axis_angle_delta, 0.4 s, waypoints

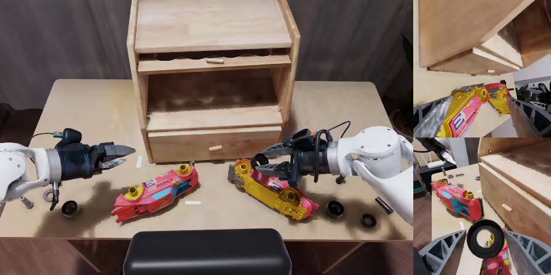R 402 -155 180, 26 82 -50, 92 -36 -12, 45. L 418 185 186, 41 -80 -45, -12 -53 84, 63. Camera -4 2 853, 58 -2 -81, -2 -100 1

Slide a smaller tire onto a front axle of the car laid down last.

right position: 0.2 -1.0 -3.1; rotation: -1.00 -0.04 -0.07 15.9; gripper: 0.0
left position: 4.1 8.4 -4.5; rotation: 0.96 -0.23 -0.15 26.6; gripper: 6.3
